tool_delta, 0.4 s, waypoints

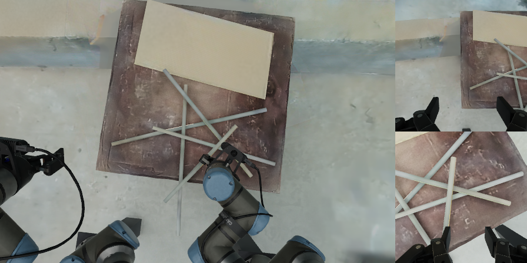R 67 1064 12, 10 98 17, 82 2 -58, 56. L -406 808 53, 8 88 46, 99 -3 -13, 88. Camera 1231, -1 99 12, 100 1 0

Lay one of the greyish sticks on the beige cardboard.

R458443561495493515495
